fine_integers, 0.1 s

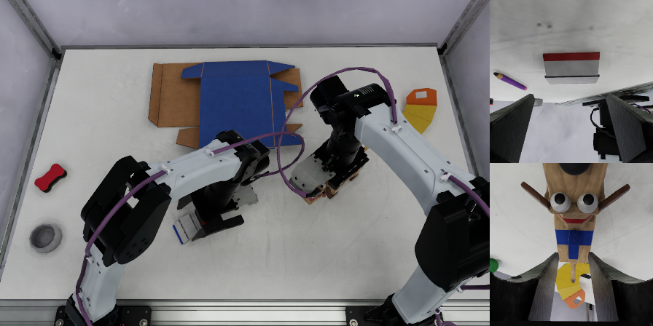R 318 -207 120, -6 1 -100, 75 66 -4, 34. L 215 130 43, -19 36 -91, -89 -45 1, 81. Camera -25 -3 869, 42 1 -91, 0 -100 -1
31808,-20701,11986,-12718,-28145,268,3430,21528,12979,4261,-24553,15093,5336,8087

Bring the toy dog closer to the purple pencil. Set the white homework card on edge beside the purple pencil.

31731,-20659,11057,-13150,-28207,-189,3395,21423,13014,2889,-24773,14882,5105,7986
